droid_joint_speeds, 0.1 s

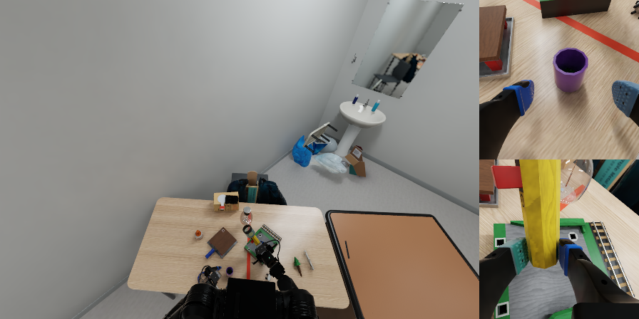R joints 2 22 -30 82 -3 4 4, 321 -74 90, 78 38 -49, 56 -77 30, 30. L joints 21 -39 25 75 -5 -18 -32, 168 114 42, 56 -66 -49, -76 -64 0, 83. Camera -75 47 1195, 70 1 -72, 4 -100 2

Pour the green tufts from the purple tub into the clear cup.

[0.00, 0.00, 0.00, 0.00, 0.00, 0.00, 0.00, 1.00, -0.23, 0.04, 0.10, -0.19, 0.11, -0.14, -0.05, 0.33]
